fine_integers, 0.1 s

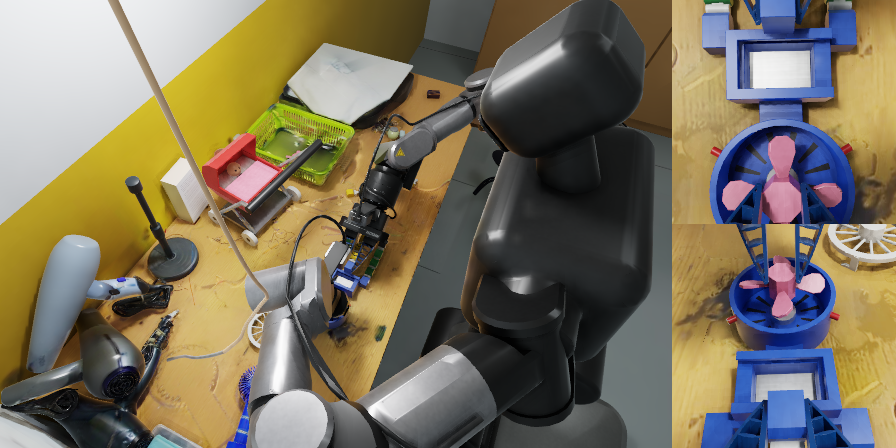R 308 23 47, -1 82 -57, 100 1 0, 18. L 308 133 59, -1 -42 -91, -100 0 1, 19. Camera 118 469 866, 27 -53 -81, -89 -45 0
30794,2331,4694,-16319,-16419,-8578,1806,30756,13335,5875,19817,-19781,4278,1937

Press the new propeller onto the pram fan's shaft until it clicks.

30789,2332,4694,-16327,-16420,-8575,0,30763,13355,5503,19819,-19755,4299,0
